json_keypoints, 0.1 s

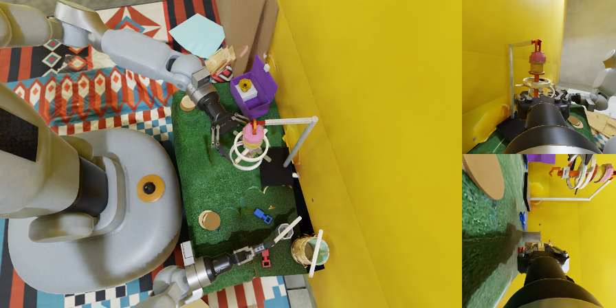R 536 -252 67, 99 16 0, 0 0 100, 19. L 509 -14 182, 39 -91 -11, -91 -40 5, 89. Camera 422 -247 848, 7 34 -94, 98 -19 0
{"right": {"points": [417.9, -272.1, 66.7, 536.4, -252.5, 47.5, 536.2, -252.5, 87.0]}, "left": {"points": [461.9, 95.5, 195.2, 459.2, -36.0, 185.4, 559.2, 7.8, 179.5]}}

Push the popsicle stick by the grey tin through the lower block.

{"right": {"points": [418.7, -271.9, 66.7, 537.2, -252.3, 50.2, 537.0, -252.4, 84.2]}, "left": {"points": [461.9, 95.5, 195.2, 464.1, -33.9, 185.1, 554.4, 5.7, 179.7]}}
